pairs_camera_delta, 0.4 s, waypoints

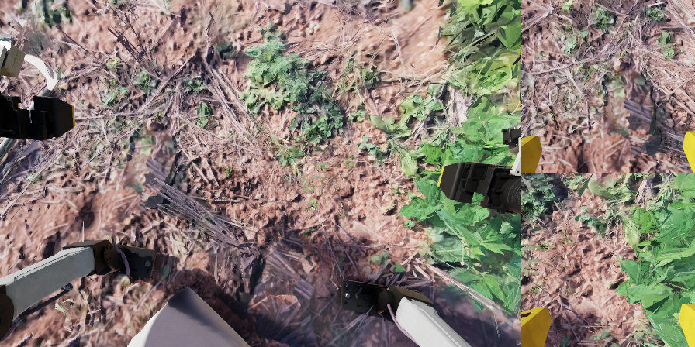R 370 8 450, 3 -23 97, 100 10 -1, 85. L -382 -109 451, 8 -26 96, 99 14 -4, 94. Camera 762, 0 -19 -98

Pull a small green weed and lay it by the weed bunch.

R: position x=-115 y=+29 z=+91 rotation rx=-12.3 ry=-0.6 rz=-4.4 grip=-18
